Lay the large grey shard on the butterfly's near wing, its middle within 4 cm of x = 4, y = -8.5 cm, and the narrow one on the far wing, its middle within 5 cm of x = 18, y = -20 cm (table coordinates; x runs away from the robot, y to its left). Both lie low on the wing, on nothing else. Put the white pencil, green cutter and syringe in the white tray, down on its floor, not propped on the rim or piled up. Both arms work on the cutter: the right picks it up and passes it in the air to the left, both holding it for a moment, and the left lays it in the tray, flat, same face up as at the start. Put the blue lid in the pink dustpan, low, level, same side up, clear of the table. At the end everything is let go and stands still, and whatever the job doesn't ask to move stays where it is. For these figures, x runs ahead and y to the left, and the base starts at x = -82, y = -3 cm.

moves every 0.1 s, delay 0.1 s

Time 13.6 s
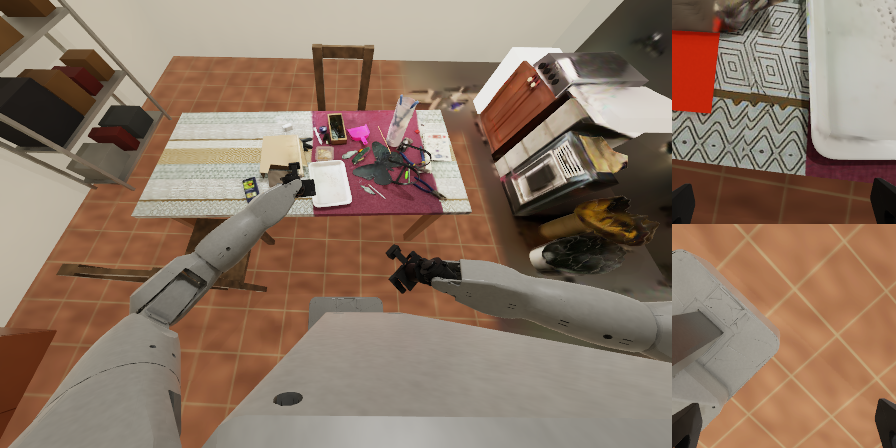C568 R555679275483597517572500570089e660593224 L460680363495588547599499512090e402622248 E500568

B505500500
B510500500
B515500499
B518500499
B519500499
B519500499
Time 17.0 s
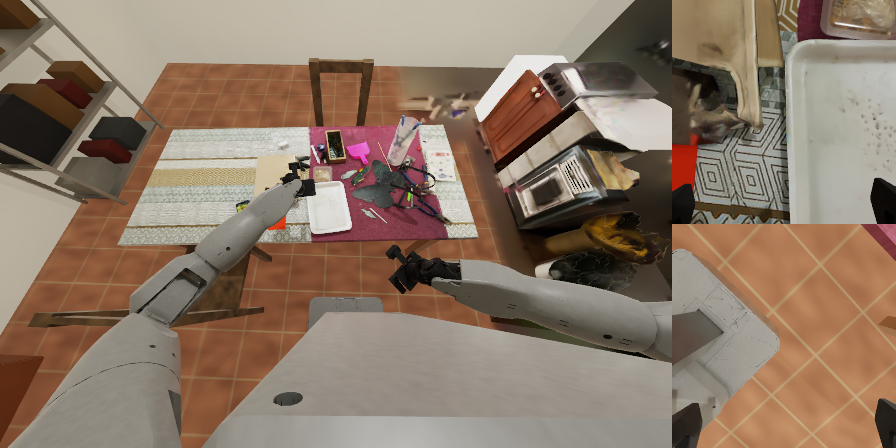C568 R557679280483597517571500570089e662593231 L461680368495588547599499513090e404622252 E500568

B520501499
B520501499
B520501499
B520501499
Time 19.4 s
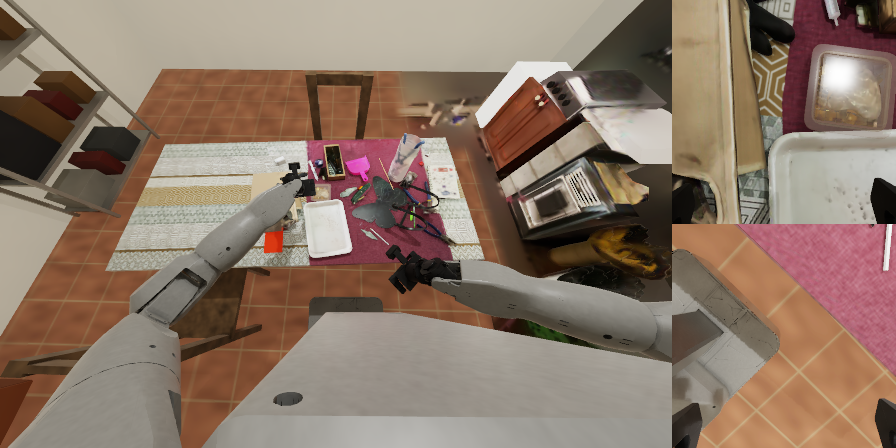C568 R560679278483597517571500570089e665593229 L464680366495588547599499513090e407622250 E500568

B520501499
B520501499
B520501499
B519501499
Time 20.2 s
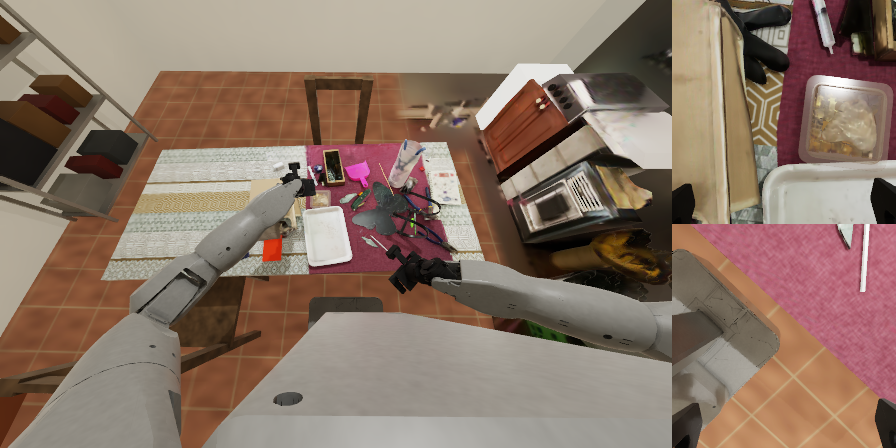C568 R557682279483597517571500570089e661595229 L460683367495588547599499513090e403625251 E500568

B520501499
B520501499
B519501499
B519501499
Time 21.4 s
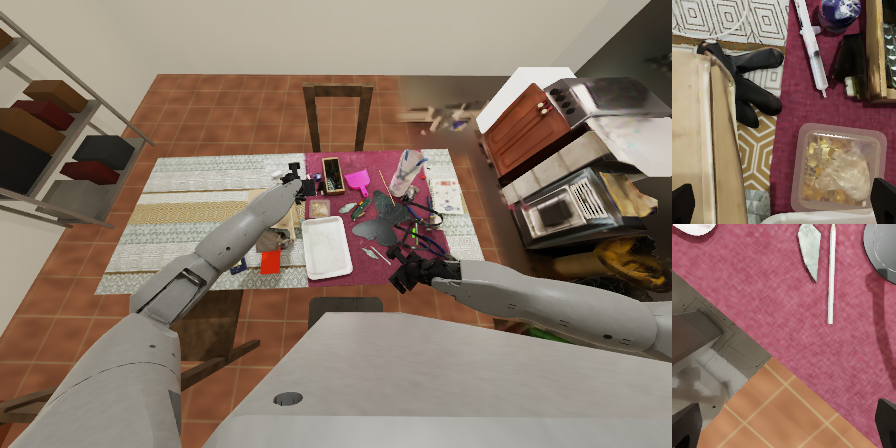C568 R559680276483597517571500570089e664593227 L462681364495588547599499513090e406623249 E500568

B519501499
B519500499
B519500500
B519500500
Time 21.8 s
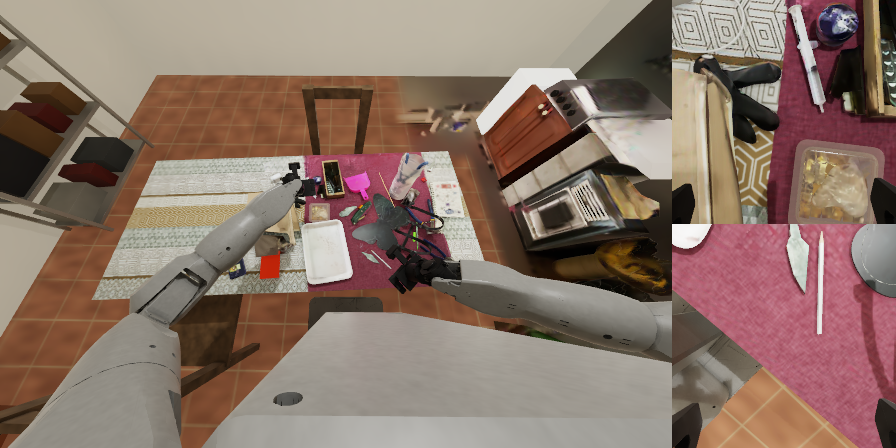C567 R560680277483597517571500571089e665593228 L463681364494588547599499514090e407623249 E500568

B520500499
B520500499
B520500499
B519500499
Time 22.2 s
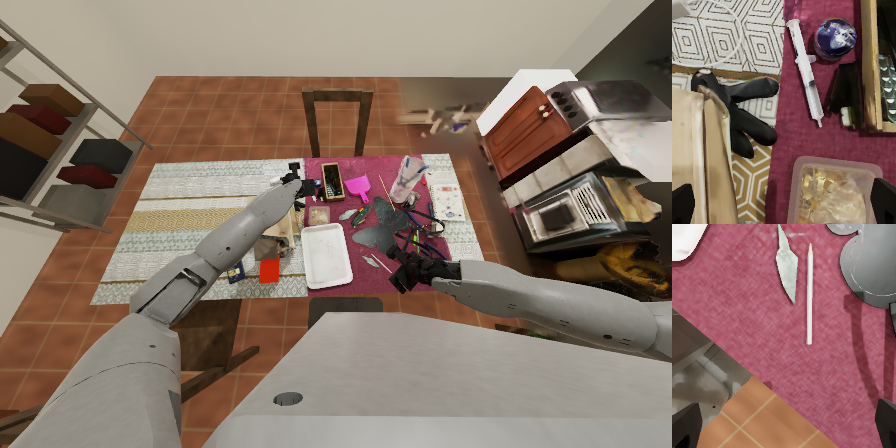C568 R556681275483597517571500570089e661594226 L459682363494588547599499513090e403624247 E500568

B519500499
B519500499
B514500500
B510500500
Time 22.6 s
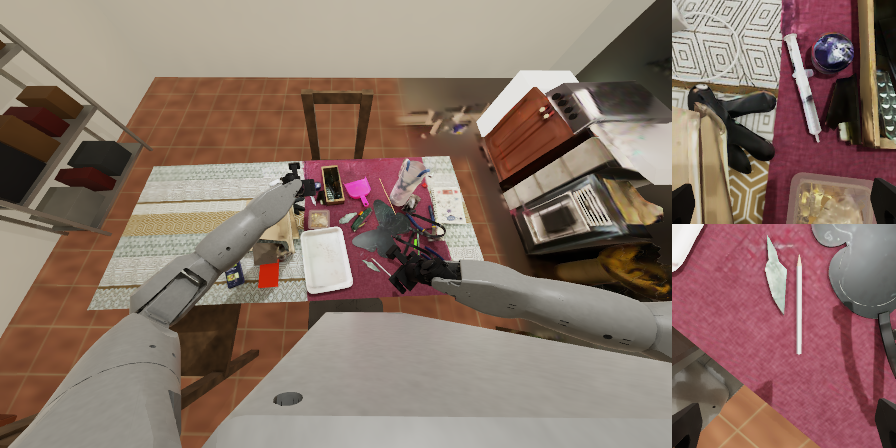C568 R558680276483597517571500570089e663594226 L462681364495588547599499513090e405623248 E500568

B505500500
hold
hold
hold
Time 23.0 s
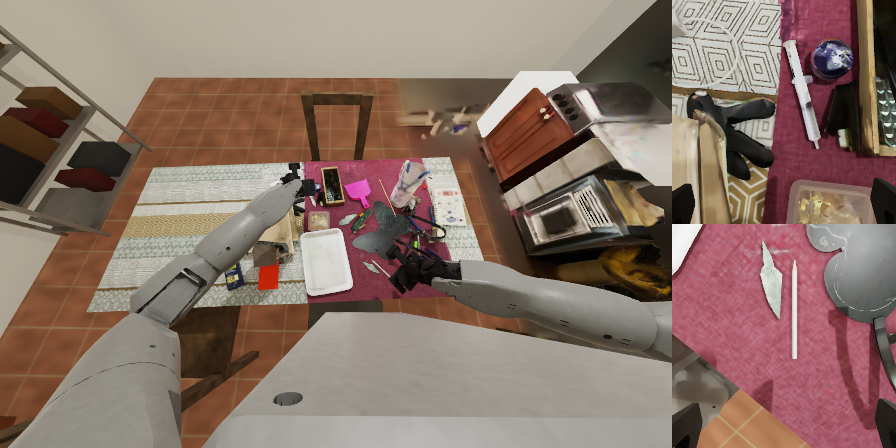C568 R561680275483597517571500570089e666594226 L464681363494588547599499513090e408623247 E500568

R501511501499500500481 L503512506498497499482
R502523502498501499481 L505525513495494499482
R503529503498501498491 L509530516494493498491
R499529502498500499482e492508512 L515529516494494497483
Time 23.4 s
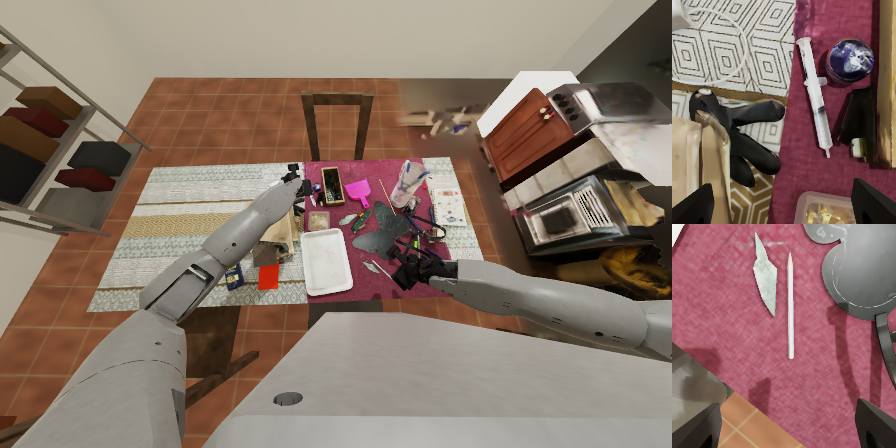C568 R563686276485598516572500570069e665595227 L462688366492590542598500519070e412625250 E500568

R500529501498500499481e492506514 L513528517495493498482
R501524506499500499490 L511526517495493498491
R501511512 L509516510497496498500
R500511505500500499481 L509512509498497498482e512496514
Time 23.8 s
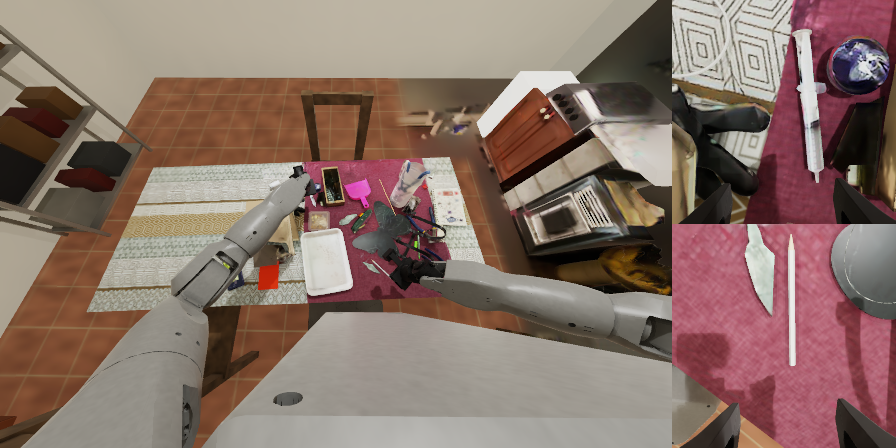C568 R564697276486598513572501570049e662598230 L466700371490593535596500528052e424628257 E500568

R500513501499500499481 L507512508498497499482e512495515
R498513500499500499490e495500513 L501510511497496500491
R499510500e497497515 L504507510498497499500
R500505505 L507505507
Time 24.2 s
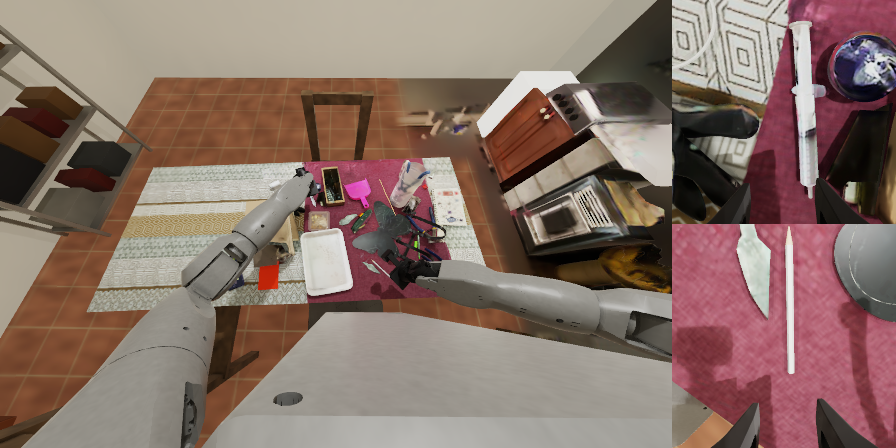C568 R564703274487599511572501570029e660600232 L467706374490595530595500532033e428627261 E500568

R500502512 L506505505499499499500
R500503505 L503505504499498499500
R499505501499500500500 L503504505
R499505499 L504503505499499499500
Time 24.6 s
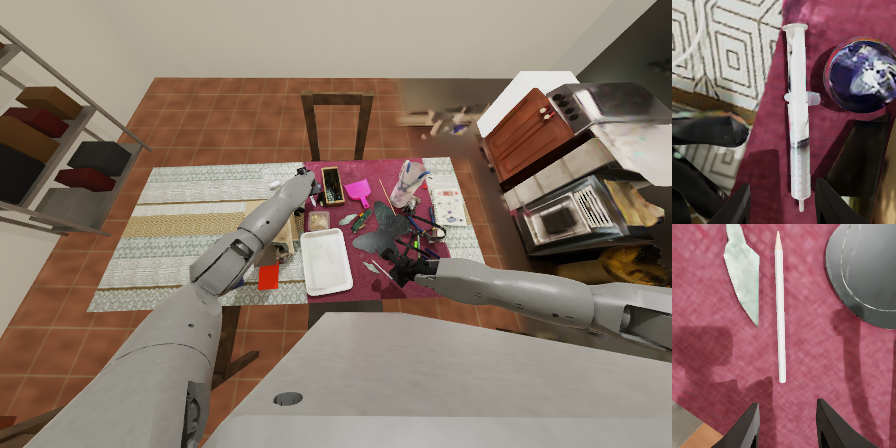C568 R564704278488598513572500569029e660600235 L468708375490595529594500534033e432627264 E500568

R499505499 L504503504
R499502499e498498506 L503500503
Re499497505 L503498502e499495505
R499498502 L502498501e498495504
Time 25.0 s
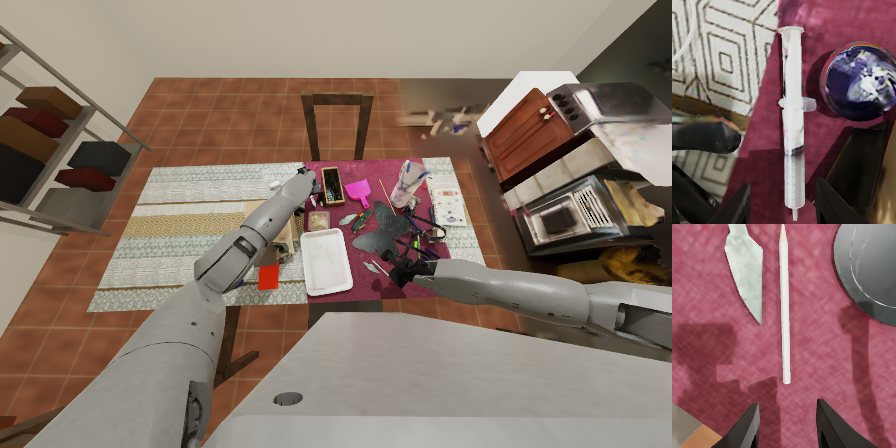C568 R564707276488599511572501569029e659600235 L469710376490596528594499535033e434627265 E500568

R499497505 L501497502
R499498502 L499497502
R499498501 L498497502
L499498501
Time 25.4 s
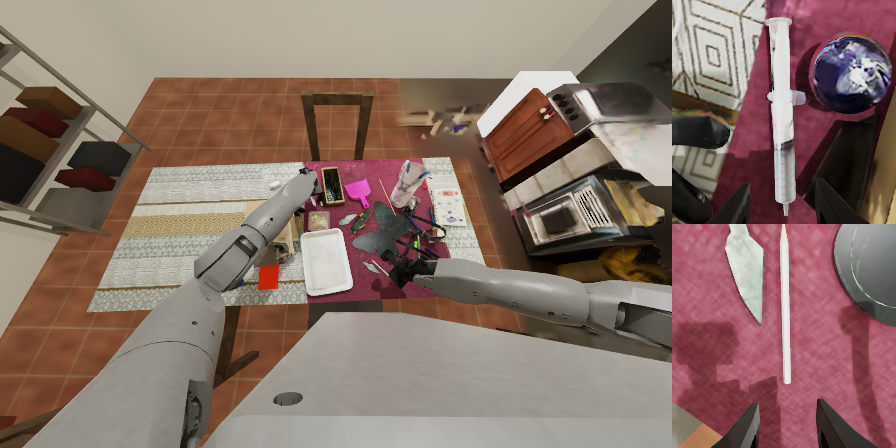C568 R564707277488599511572501569029e659600236 L471711376491596527594499534033e434626266 E500568

L500498500
L500498500
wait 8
R498513501
R497528503
R496523502
R495519499
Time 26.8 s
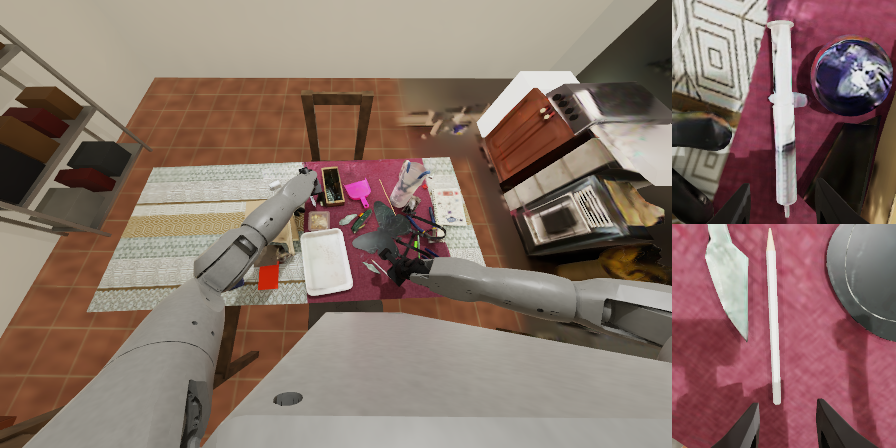C568 R564713279489599513572500569029e657603237 L470710376491596528594499535033e434626266 E500568

R495520500
R499523502
R497521500
R496514498e492510496
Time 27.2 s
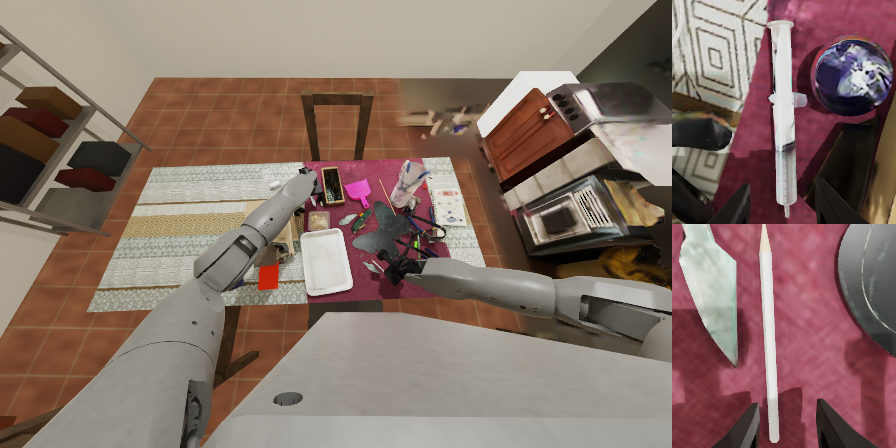C568 R563722280489599512572500569029e653607239 L470710376491596528594499535033e434626266 E500568

R496509498e494508495
R498507496
R500507495
R500503498
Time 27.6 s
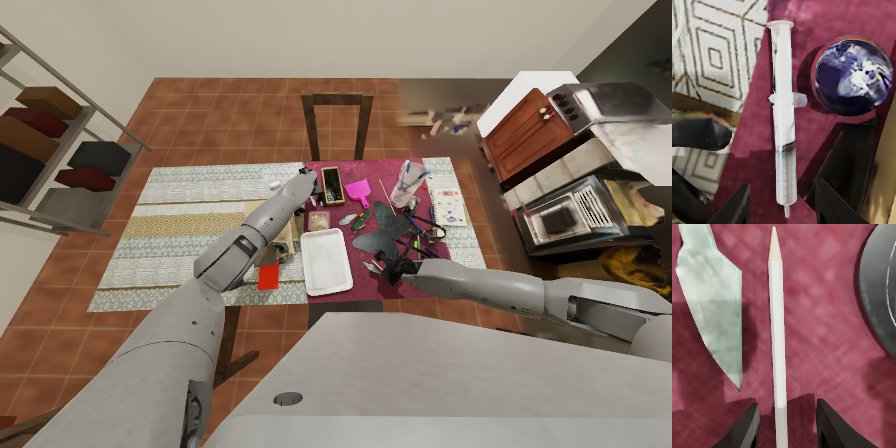C568 R562725281488598512572500569029e651610238 L470710376491596528594499535033e434626266 E500568

R500501498
R499500497500500499495
R500499497500500499495
R499499497499500500490
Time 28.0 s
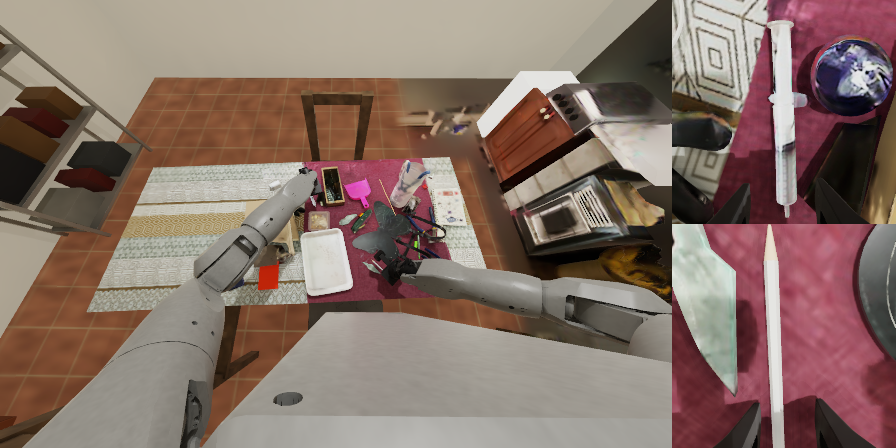C568 R562726281489599513572499569026e650611238 L470710376491596528594499535033e434626266 E500568

R500499497499500500490
R501499498500500500490
R501499499500500500492
R501499499500500500494
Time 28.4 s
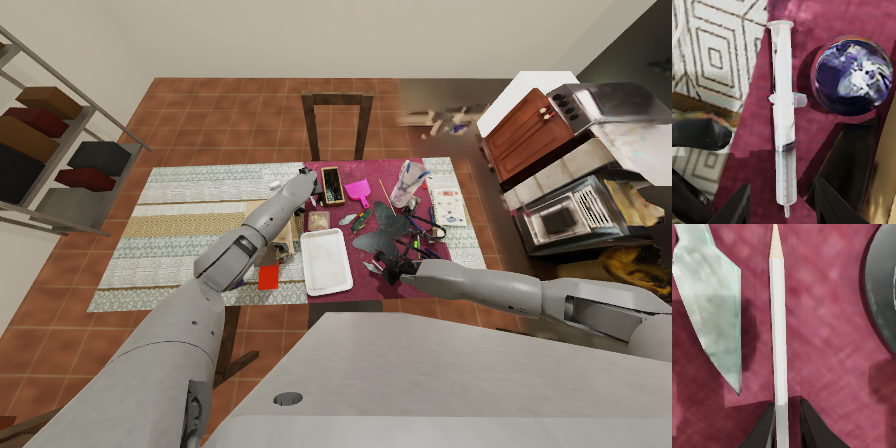C568 R561726280488599512572500569010e650611238 L470710376491596528594499535033e434626266 E500568

R500498500500500500495
R500498500500500500495
hold
hold
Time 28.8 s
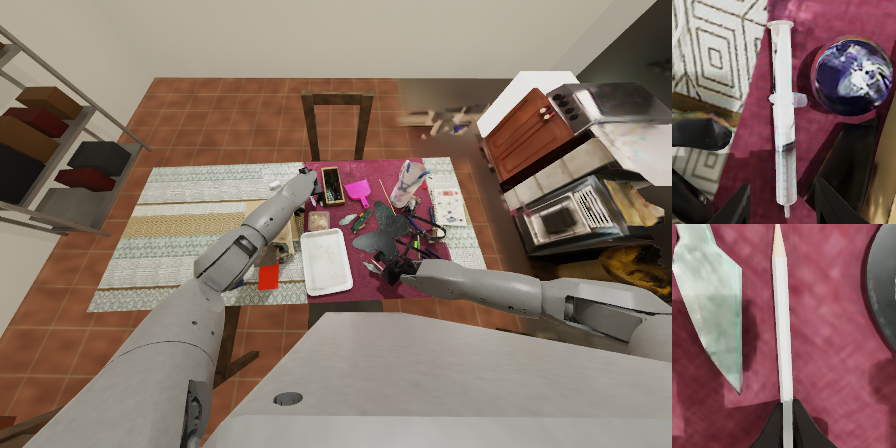C568 R561726280488599512572500569005e651610238 L470710376491596528594499535033e434626266 E500568

R499475500500500500505
R497451500
R489452499500494501500
R485467504501488500500
R478484503501483499500
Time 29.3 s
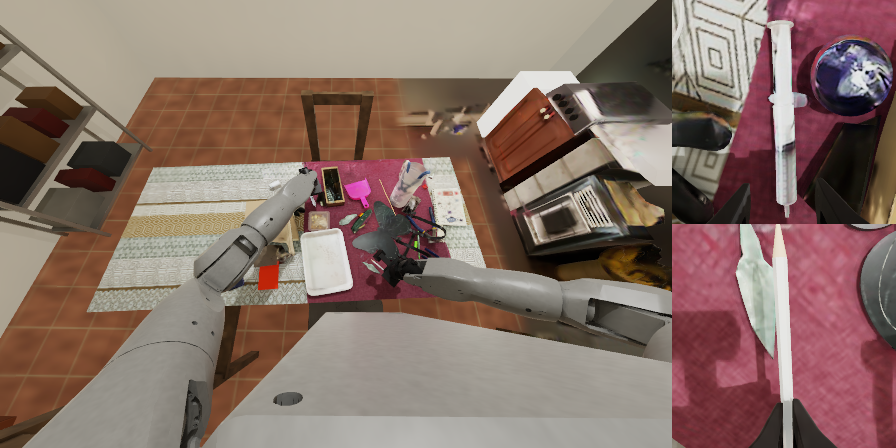C568 R559713279488599511568500573005e654607238 L470710376491596528594499535033e434626266 E500568

R467490501501481501500
R462492502501480501500
R463493504501480501500
R464493506501480501500
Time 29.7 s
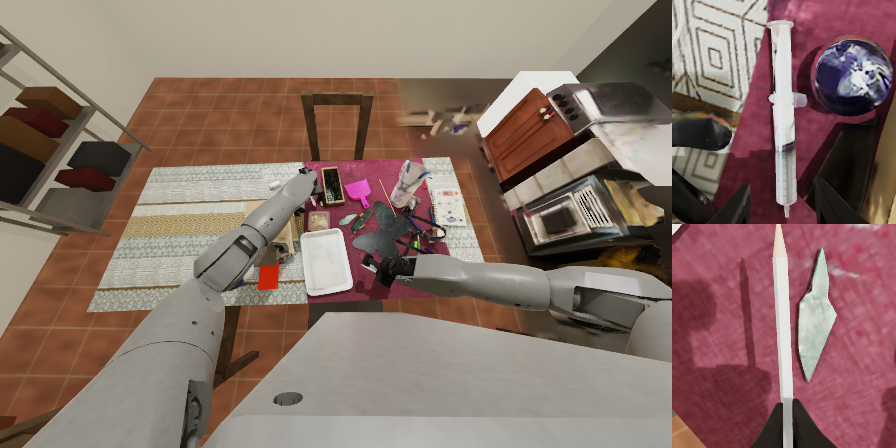C568 R548711276486599506546501589005e649607247 L470710376491596528594499535033e434626266 E500568

R465493506502481501500
R465493507502481500500e476504527
R464493506501480500500e474505526
R464495502501481501500
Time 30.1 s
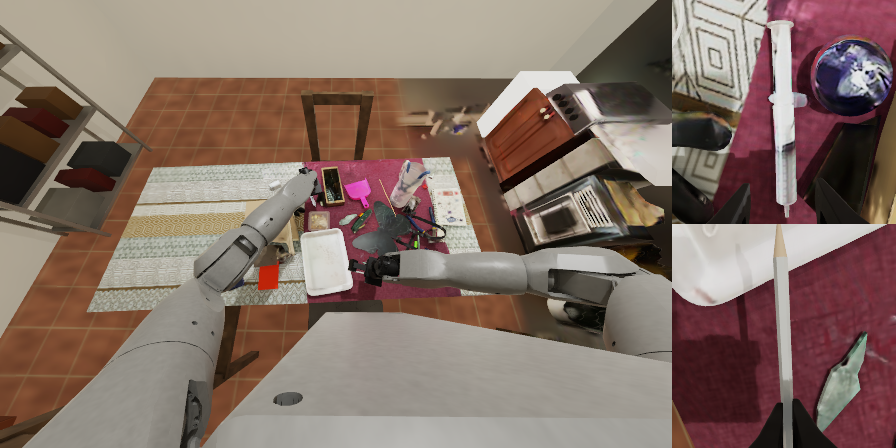C568 R535710276484599502520501598005e641608258 L470710376491596528594499535033e434626266 E500568

R465495500501481501500
R464493505502480500500
R462491509502480501500e468500527
R461491508502480502500e469505519
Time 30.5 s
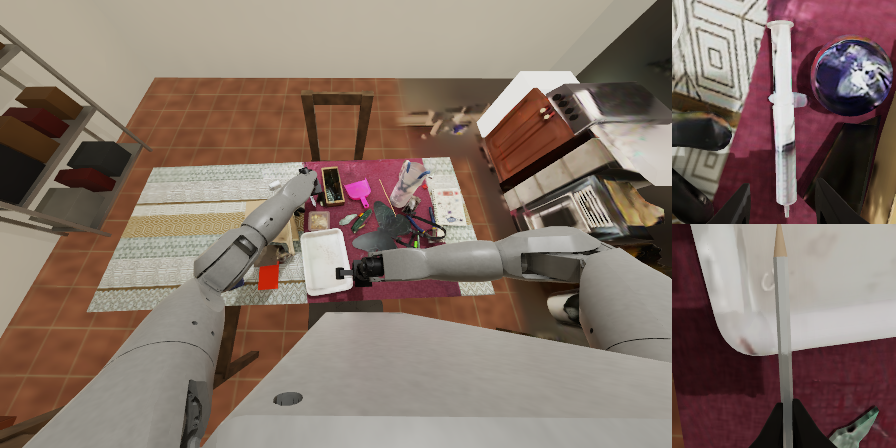C568 R523710274484599497492502600005e630609270 L470710376491596528594499535033e434626266 E500568

R464495501501481501500
R469498494500481499500
R469496499501483500500e472505511
R474494504501488502500e480505505
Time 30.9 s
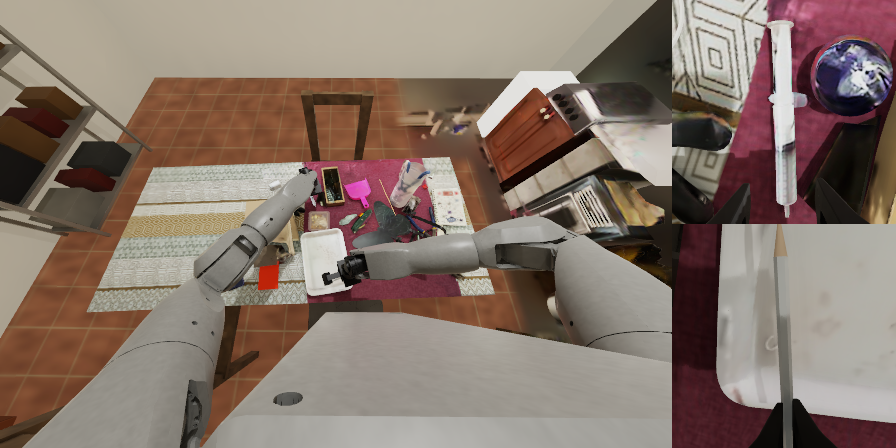C568 R510709273485599493465502594005e619611276 L470710376491596528594499535033e434626266 E500568

R485502503500494501500
R494510498500497500500
R497512497500497499500e496513488
R496509498e498515484
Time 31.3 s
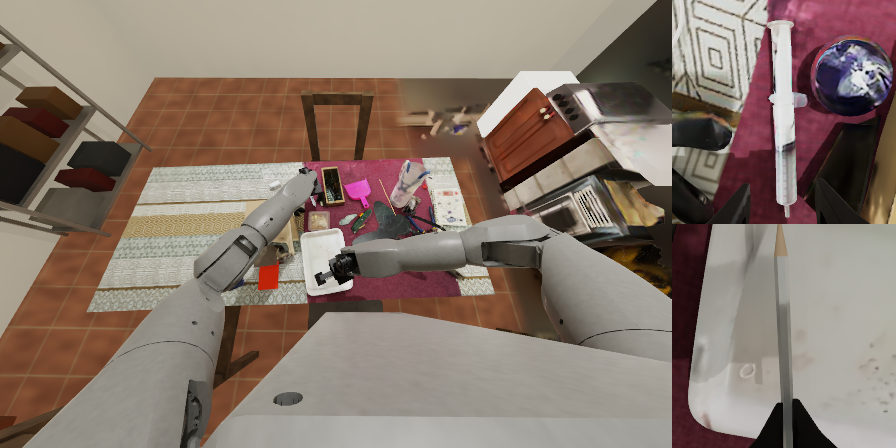C568 R505710275485599493457500590005e613613278 L470710376491596528594499535033e434626266 E500568

R495507496499499501500
R499508494499498500500
R498506499e498510487
R495505502500498500500e498513483
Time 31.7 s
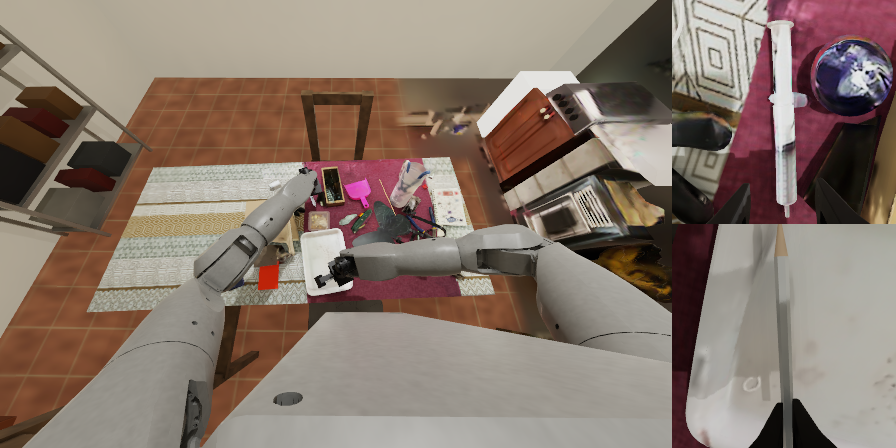C568 R504714274486599492454500589005e612618273 L470710376491596528594499535033e434626266 E500568

R496505497
R502505491
R500500497e501502495
R499497501e501501496
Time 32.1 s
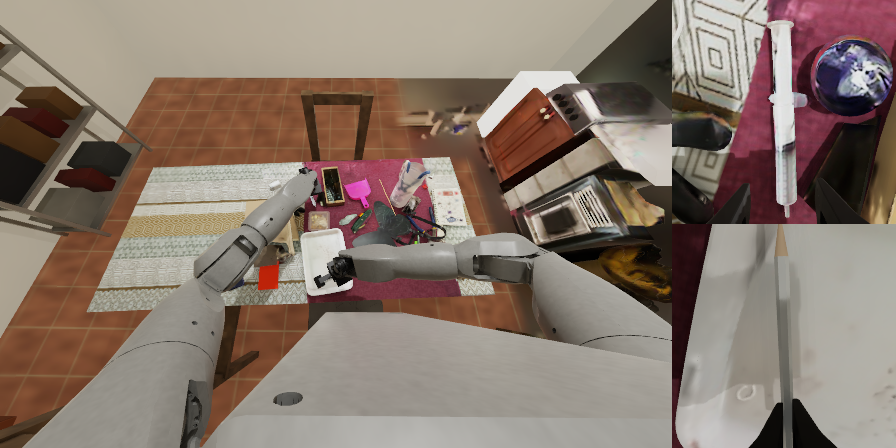C568 R503716274486599491453501588005e612621269 L470710376491596528594499535033e434626266 E500568

R499497502
hold
hold
hold
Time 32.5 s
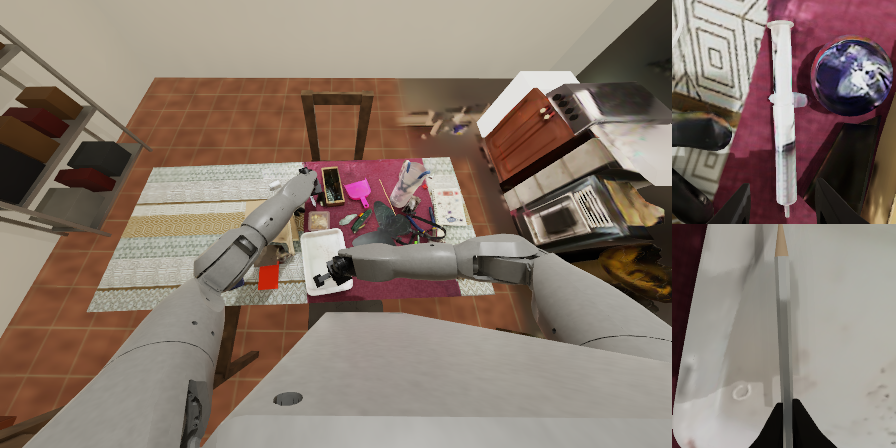C568 R502715274485599492453500588005e612622269 L470710376491596528594499535033e434626266 E500568

hold
R500505500 L498511503500498500500
R500512502 L497523507
R501516502501499500500e497513481 L496524506
R499515501e497516477 L505519504
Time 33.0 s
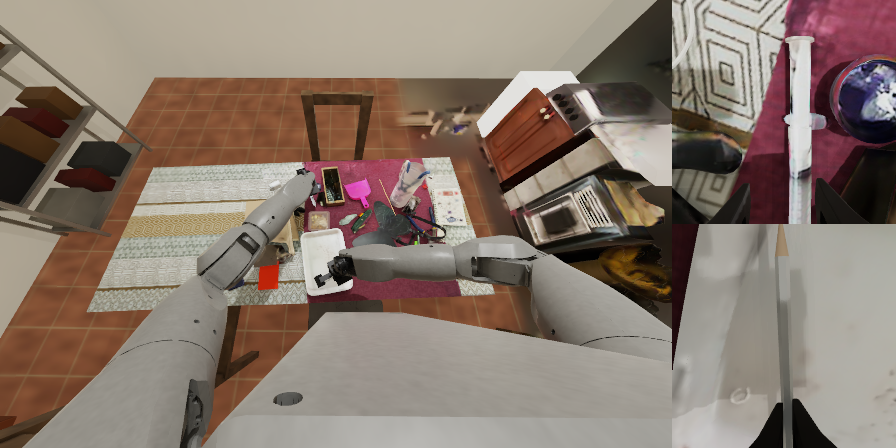C568 R503718276485599492453500588005e611623267 L466716378490596528593499537033e437626268 E500568

R499514495 L506515505
R502514490 L504512507
R500509498e497510483 L501508504
R498505502e497511481 L502505502
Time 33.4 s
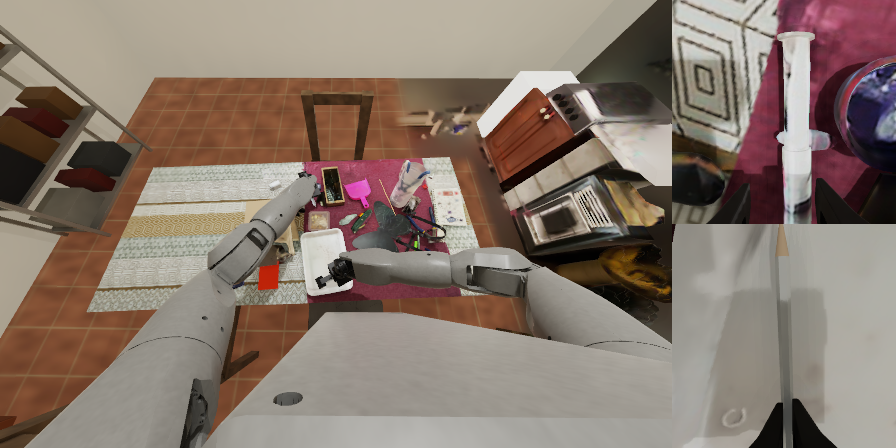C568 R503724274485599492452500588005e610627261 L468722380491596528593499537033e442626271 E500568

R498503498 L503504501
R500503490 L504504502
R500499495 L504502501
R499498499e500502493 L503500501
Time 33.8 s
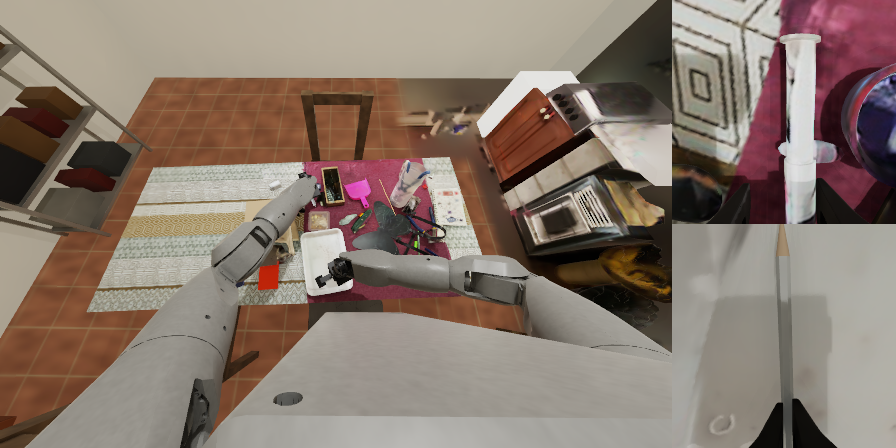C568 R503725275485599493452499588005e610630257 L467725381490596527593499537033e444625272 E500568

R500498501499500500514e500502494 L503499500500500500495
R500499499500500500511 L503498500500500500495
R501500498500500500507 L504499500500500500490
R500498500 L504499500499500500490
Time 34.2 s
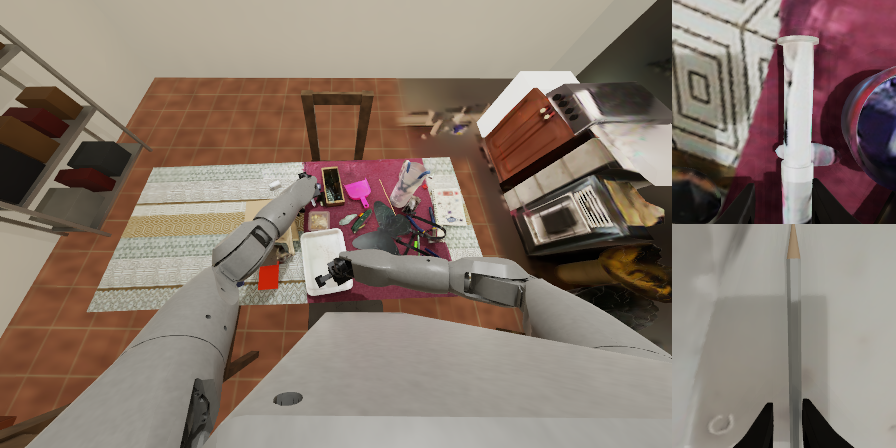C568 R503725275485599492452500588015e610631256 L467725381490596528593499537028e444625272 E500568

R500497502 L503498500500500500490
R500498502 L501498500500500500490
L498499499499500500492
L499499499500500500493
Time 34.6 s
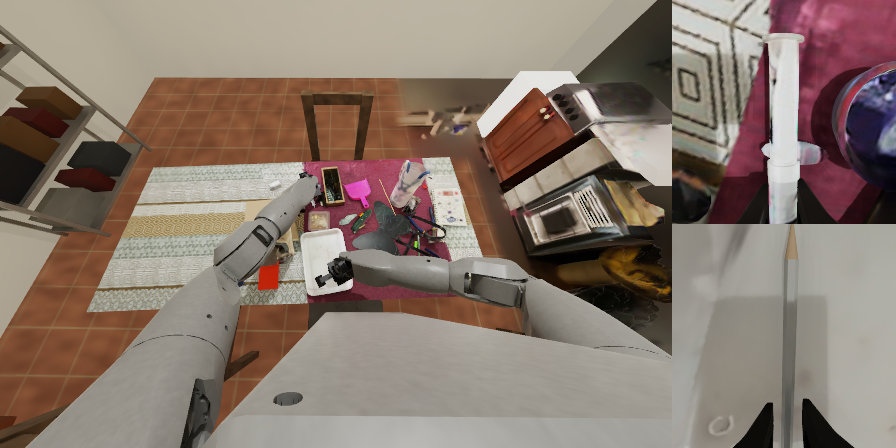C568 R503725275485599492452499588015e610631255 L468725381490596527593499537014e445625272 E500568

L500498500500500500495
L499499499500500500495
R501476501 L500476500500500500505
R501454501 L499453499
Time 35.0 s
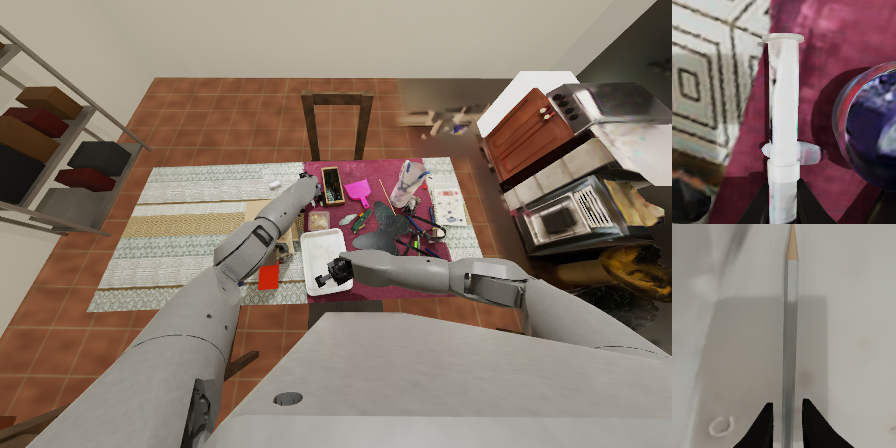C568 R503725275485599492452499588015e610631255 L468725381490596527593499537013e445625272 E500568

R506450517502497498505 L502442494
R515460538505495496505e511481520 L495445487
R518477546506495495510e506486515 L499467473500502500500e457492483
R517490540505495496508 L503489462499504500500e445474496
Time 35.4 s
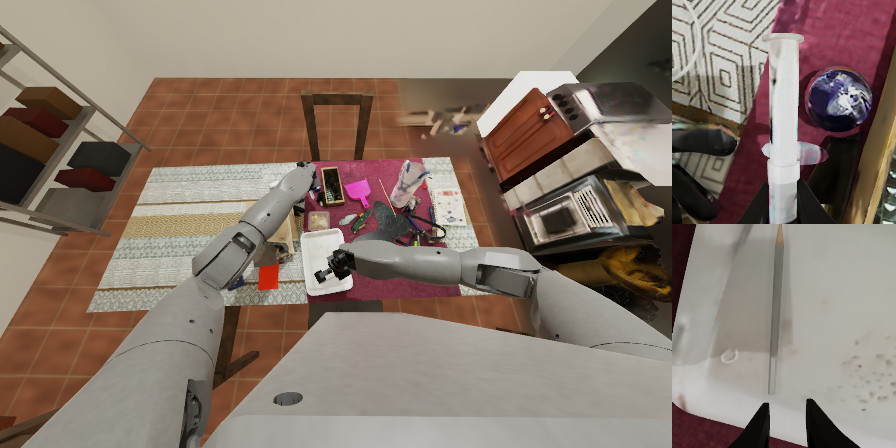C568 R505708283488599495448499585020e614626262 L470702379491595528593498537014e432624267 E500568

R518499529503494494500 L498494459500504501500
R517498532504494494508 L492488465e447462504
R516494538505495495507e500492509 L492484471502501501500e456465504
R514493541506495496500e499493507 L495484474502502501500
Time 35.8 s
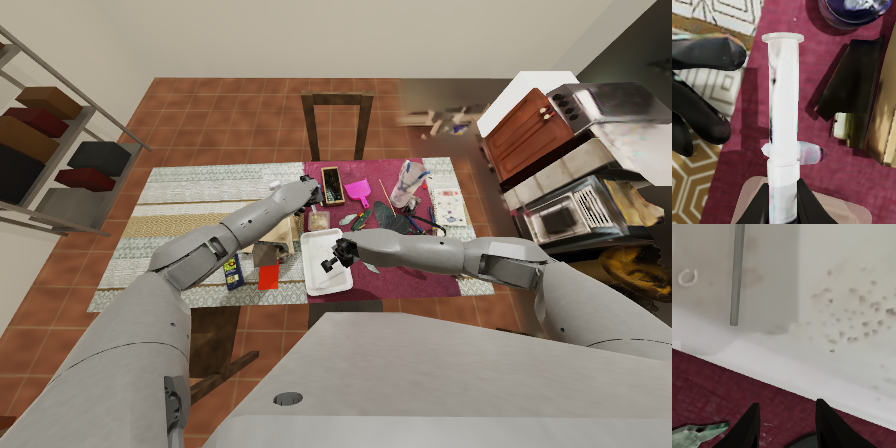C568 R512708294496600499441499581030e615622267 L473704360492596526595500532014e414616266 E500568

R509497522503497497500 L497489486
R511500516501496496508 L500495480
R513498525502495496508 L504498470500502499500
R515494536505494495505 L505496463500503499500
